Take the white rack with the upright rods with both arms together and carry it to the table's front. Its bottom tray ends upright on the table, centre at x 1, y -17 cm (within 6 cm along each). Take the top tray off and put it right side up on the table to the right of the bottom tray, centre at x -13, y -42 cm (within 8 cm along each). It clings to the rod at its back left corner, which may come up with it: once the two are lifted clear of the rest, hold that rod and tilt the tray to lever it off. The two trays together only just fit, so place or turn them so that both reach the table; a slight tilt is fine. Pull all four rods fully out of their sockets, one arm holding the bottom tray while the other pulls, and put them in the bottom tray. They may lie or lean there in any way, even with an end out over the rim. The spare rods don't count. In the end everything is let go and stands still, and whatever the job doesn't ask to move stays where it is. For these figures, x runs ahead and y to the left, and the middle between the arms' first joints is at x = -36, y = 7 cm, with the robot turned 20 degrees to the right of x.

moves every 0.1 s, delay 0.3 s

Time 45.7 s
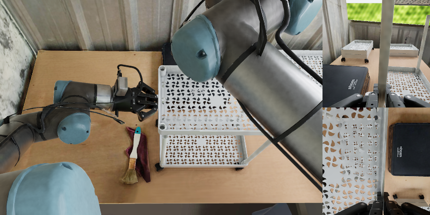C562 R546636350527596500500500600004 L508680349594534509509502400014

R499495500500500506496
R499494500500500507496
R500493500500500507496
R501491500500500509496
R502489500500500510496
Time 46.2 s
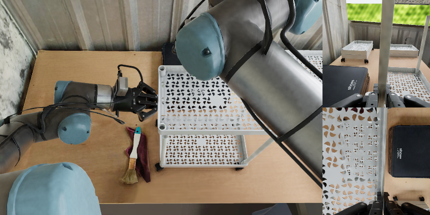C562 R546635350523597500500500600004 L509680349594534509509501400014

R502486500500500513496 L498501500
R503482500501500515496 L498502500
R504479500501500519496 L498501500
R504479499500499521496
R504480499500499521496
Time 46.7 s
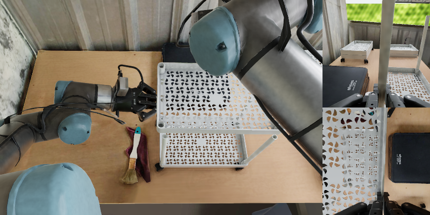C562 R545632350513599500500500600005 L509680349594534508508502400014

R505479499500499522496
R506479500500499522496
R507480500500500521496
R508479500500500522496
R509479500500500523496
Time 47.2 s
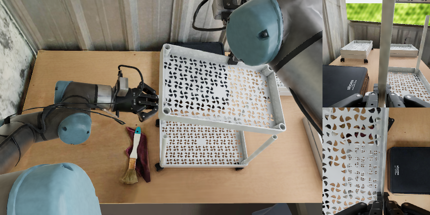C562 R546626350492600500499500600004 L509680349594534508508501400014

R509481499500500521496
R511481499501499522496
R512481499501499523496
R512482500501499521496
R513482500500500522496
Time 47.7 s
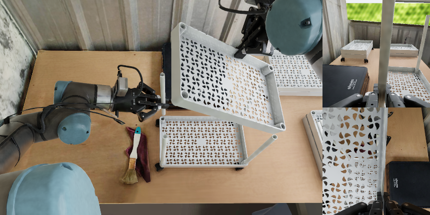C562 R548620350469595500499500600004 L508680349594534508508501400014

R514482500500500522496
R514483500500500521496
R515484499500500522496
R516485499500500522496
R516486499500500521496
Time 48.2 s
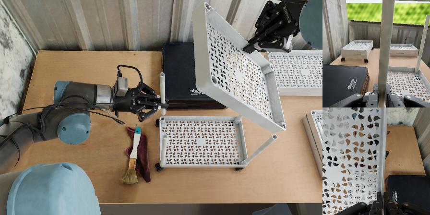C562 R552614349448586500498499600004 L508680349594534508508501400014

R513489500500500516496
R512491500500500515496
R512493501500500514496
R512494500500500514496
R512495500500500514496
